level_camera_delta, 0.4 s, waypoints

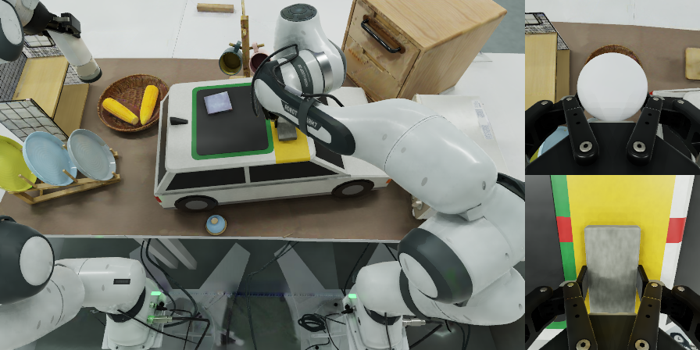R 54 725 561, -2 100 2, 99 2 10, 52. L -508 530 695, -2 82 57, 100 0 4, 62. Camera 979, -1 88 48, 100 2 0

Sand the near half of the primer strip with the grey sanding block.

R511505437498501496459 L500500500500500500460
